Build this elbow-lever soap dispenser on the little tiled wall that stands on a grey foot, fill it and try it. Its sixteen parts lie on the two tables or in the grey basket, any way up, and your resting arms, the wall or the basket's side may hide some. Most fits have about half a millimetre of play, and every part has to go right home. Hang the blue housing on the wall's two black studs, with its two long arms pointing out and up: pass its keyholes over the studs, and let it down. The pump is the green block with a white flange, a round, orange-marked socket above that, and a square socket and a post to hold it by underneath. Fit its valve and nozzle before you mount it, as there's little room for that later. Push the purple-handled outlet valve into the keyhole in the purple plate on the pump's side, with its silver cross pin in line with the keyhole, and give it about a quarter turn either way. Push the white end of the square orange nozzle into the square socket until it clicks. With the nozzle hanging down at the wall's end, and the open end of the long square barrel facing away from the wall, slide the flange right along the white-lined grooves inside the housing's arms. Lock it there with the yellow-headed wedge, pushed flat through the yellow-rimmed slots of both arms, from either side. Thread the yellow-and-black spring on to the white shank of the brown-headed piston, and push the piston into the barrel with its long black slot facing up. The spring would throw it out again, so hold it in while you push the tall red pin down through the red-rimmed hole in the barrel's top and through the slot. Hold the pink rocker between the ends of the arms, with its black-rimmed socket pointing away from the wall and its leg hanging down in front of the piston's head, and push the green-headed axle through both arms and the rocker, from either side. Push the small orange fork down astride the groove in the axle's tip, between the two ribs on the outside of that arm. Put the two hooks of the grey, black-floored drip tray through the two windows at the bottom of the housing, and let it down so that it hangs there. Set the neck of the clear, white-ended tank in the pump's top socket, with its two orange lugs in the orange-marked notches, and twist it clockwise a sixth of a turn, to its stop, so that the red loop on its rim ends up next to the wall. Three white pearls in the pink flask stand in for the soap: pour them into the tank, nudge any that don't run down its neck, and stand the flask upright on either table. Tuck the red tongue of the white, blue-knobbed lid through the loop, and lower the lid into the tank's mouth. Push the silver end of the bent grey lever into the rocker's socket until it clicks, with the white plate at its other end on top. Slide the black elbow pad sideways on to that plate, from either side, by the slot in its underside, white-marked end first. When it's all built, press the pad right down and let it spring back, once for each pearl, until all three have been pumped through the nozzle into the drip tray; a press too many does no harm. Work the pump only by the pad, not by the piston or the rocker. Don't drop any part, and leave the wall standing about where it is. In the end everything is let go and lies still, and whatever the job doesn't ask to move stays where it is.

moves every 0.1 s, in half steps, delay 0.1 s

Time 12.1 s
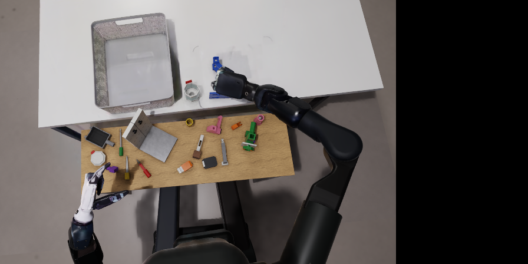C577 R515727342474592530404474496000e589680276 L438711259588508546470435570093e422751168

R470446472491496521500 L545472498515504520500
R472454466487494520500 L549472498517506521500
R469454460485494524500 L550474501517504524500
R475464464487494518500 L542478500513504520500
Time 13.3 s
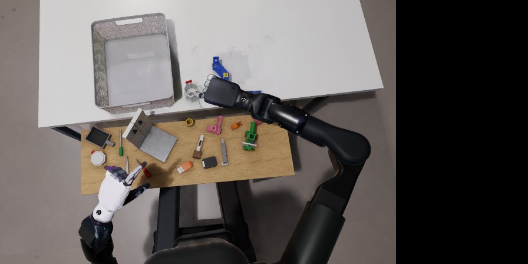C577 R495705320430571493428431507000e592680275 L461698262569540560512411545093e422753186

R462516438467490522500 L514486498506502503500
R464522439465488521500 L502496500
R465522443465490521500
R467522443465490519500
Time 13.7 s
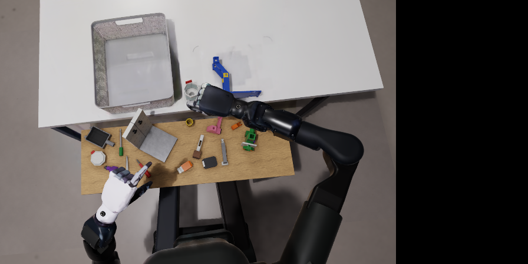C577 R488706310421556475439423519000e590686275 L463697262569539561514410542093e423753189

R468524441465490519500
R471522444465490521500
R471522444463490521500
R475524446463492519500
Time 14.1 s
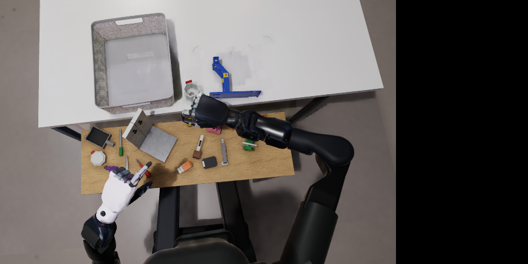C577 R483708301416536460450421535000e588694274 L463697262569539561513411543093e423753189

R475522446463492519500
R477518448463492521500
R478516451463494521500
R482514453463494521500
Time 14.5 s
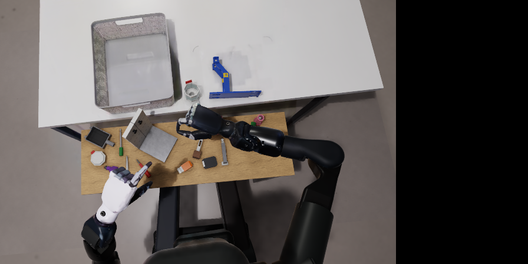C577 R479710293413513452459425552000e586703272 L463697262569539561513411543093e423753189

R484512453465494521500
R486510458465494521500e488566472
R486506458463494521500e486568468
R488512456461494521500
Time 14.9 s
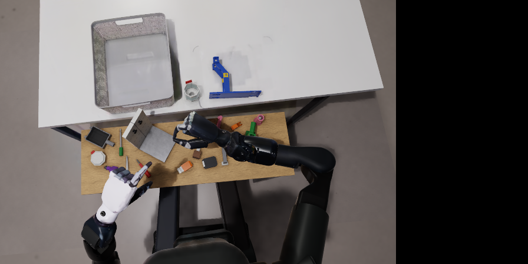C577 R477709288414489450470433568000e584713268 L463697262569539561513411543093e423753189

R490514456463494521500
R495504463465498523500
R496500467465498523500
R498498467465498523500e486564454
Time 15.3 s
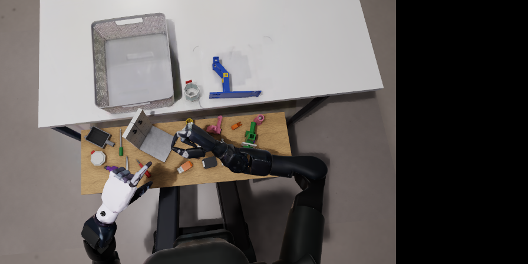C577 R476710282418465455477447582000e582723262 L463697262569539561513411543093e423753189

R500498472464498525500e483568447
R500508468463498523500 Le491498495
R500508470463498523500 Le491498495
R505496476464500525500
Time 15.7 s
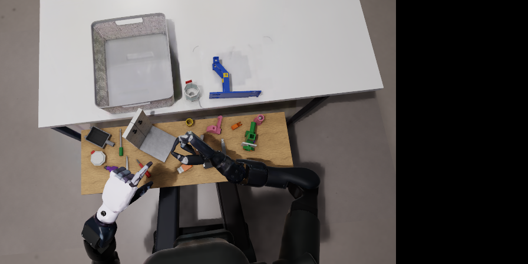C577 R477709278425444466485464592000e580732254 L463697261570539560513411543093e423753189

R509494479464500525500e481560435
R511496481464502525500e480562427
R509508475462500525500
R511506479462502525500
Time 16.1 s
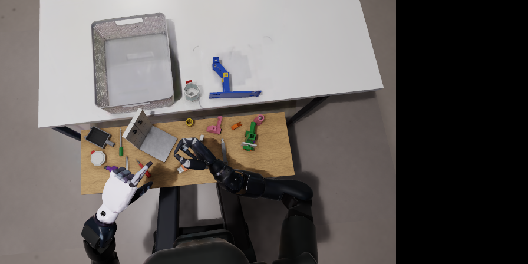C577 R479707276435426482491484598000e577741244 L463697262569539560513411543093e422753189

R518498486464504525500
R520496489466504526500e473548418
R521498491466504526500e468548409
R517512482462504527500
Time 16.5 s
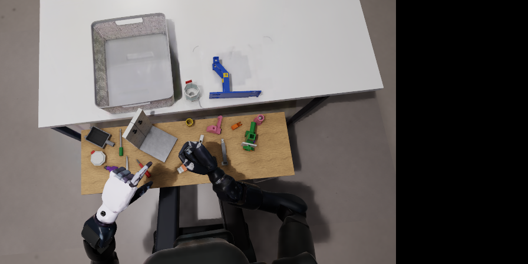C577 R484705277448415502496504600000e573748233 L463697262569539560513411543093e422753189

R519512482464504527500
R525506491466506526500
R525504495473506523500e470524423
R519504494479504517500e469520427
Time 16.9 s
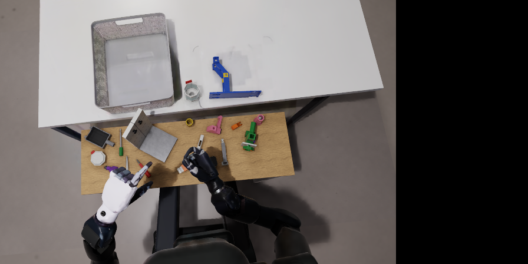C577 R489706276462410522498524597000e569753221 L463697262569539560513411543093e422753189

R510510487480502515500
R512506489482502514500
R515504496482504514500
R514504498484504512500e474508450
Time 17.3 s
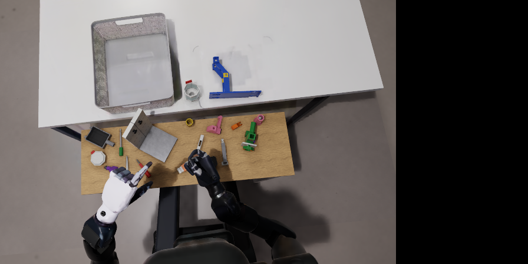C577 R491707275469410532497534594000e566755212 L463697262569539560513411543093e422753189

R511504495488502511500e474508450
R503502490491500509500
R499502494496500503500
hold
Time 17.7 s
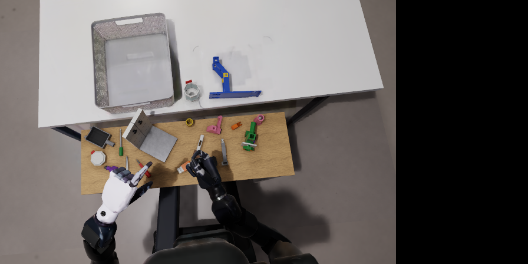C577 R493708275474411538497540592000e563756206 L463697262569539560513411543093e422753189

hold
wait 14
R513514492504500497536
R524528485509498495536
R524530489505500495521
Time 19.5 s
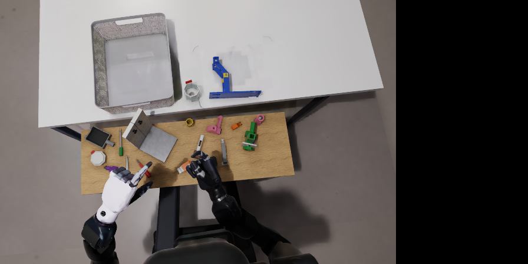C577 R495708273475410535495537593028e564756205 L463697262569539560513411543093e422753189

R501522494512500484505e513498482
R483506492525498477500e500500498
R482506496514498486500
R482504496514496488500
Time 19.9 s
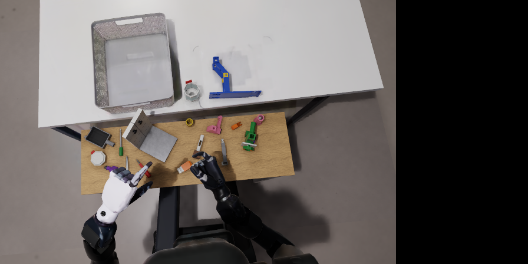C577 R494711271465410526499528596030e567756203 L463697262569539560513411543093e422753189

R480498495520496485500
R482498496520496485500
R490500499512498489500e497500506
R490502499511498491500e496500501
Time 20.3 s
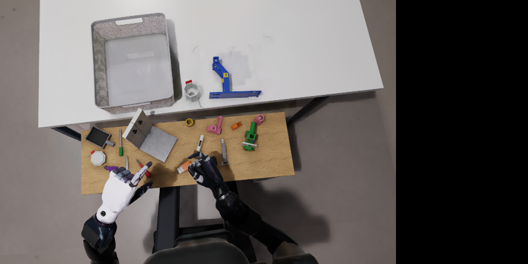C577 R490711270456411514498517599030e568755206 L463697262569539560513411543093e422753189

R488502496513498490500
R484504496514496488500
R486500496516496488500
R490500499511498491500
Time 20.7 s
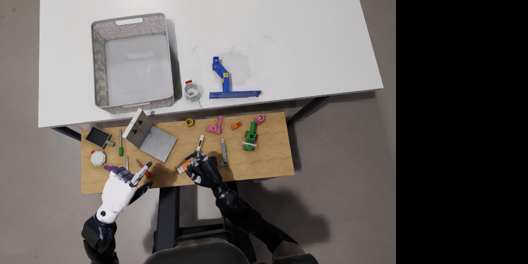C577 R488711269450414506498508600030e568755207 L463697262569539560513411543093e422753189

R496500501504500497500e496500501
Re494502497
hold
hold
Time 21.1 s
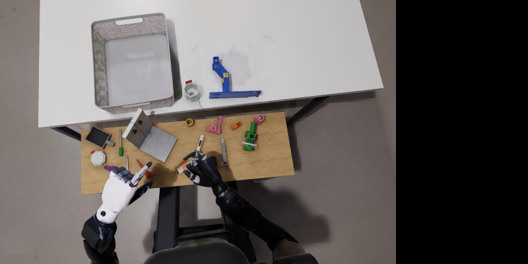C577 R488711269449414504498506600030e568755208 L463697262569539560513411543093e422753189

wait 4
R489504494513498490500
R479508491527496481500
R477510493531494478500
R478508495531494476500
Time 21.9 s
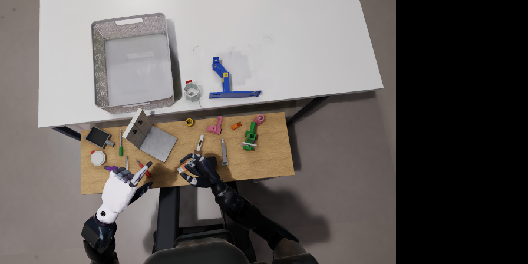C577 R484713267440421492496493600030e569755211 L463697262569539560513411543093e422753189

R480510495531494476500
R482512498533494476500
R484516498533494476500e510492534
R486518500533496476500e508492531
